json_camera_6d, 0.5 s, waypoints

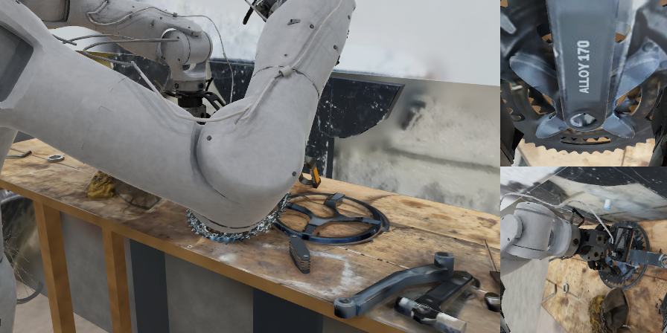R 52 -243 887, -15 -3 99, 57 81 11, 120. L -139 -36 1137, 1 95 32, -61 26 -75, 99. Camera 360, 0 -95 -32
{"right": {"position": [0.052, -0.243, 0.887], "rotation": [0.806, -0.582, 0.105, 0.573, 0.813, 0.106], "gripper": 0.120}, "left": {"position": [-0.139, -0.036, 1.137], "rotation": [0.794, 0.185, -0.579, -0.607, 0.260, -0.751], "gripper": 0.099}}

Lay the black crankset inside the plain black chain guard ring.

{"right": {"position": [0.052, -0.243, 0.887], "rotation": [0.806, -0.582, 0.105, 0.573, 0.813, 0.106], "gripper": 0.120}, "left": {"position": [-0.143, -0.110, 1.115], "rotation": [0.792, -0.089, -0.604, -0.565, 0.270, -0.780], "gripper": 0.100}}
